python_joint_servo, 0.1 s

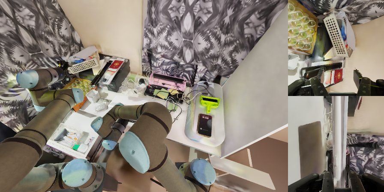R joints 144 -51 93 -1 161 -52, 422 80 115, 91 -35 -21, 21 -3 98, 23. L joints 97 -100 122 -170 -100 97, 551 460 383, 85 -6 -53, 53 -4 85, 61. Camera -100 -9 919, 63 -1 -77, -1 -100 1
right.servo_j([2.520, -0.898, 1.621, -0.016, 2.808, -0.913])
right.gripper.move(0.023)
left.servo_j([1.690, -1.741, 2.138, -2.975, -1.739, 1.684])
left.gripper.move(0.061)

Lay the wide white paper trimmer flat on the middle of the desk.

right.servo_j([2.548, -0.795, 1.584, 0.013, 2.834, -0.825])
right.gripper.move(0.000)
left.gripper.move(0.060)
